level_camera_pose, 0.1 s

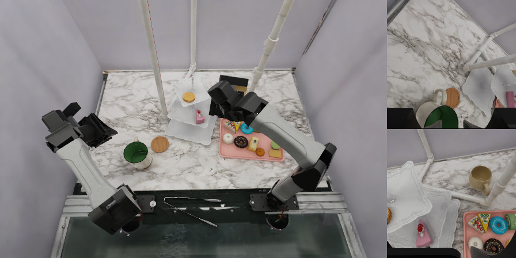R 110 696 468, -2 67 74, 99 12 -8, 60. L -307 718 373, 22 69 69, 77 -56 32, 32. Camera 961, 0 87 49, 100 0 0
R527674367498567574599512492060 L423680343522569569577444532032

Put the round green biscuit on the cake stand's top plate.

R537680365506570571597513479058
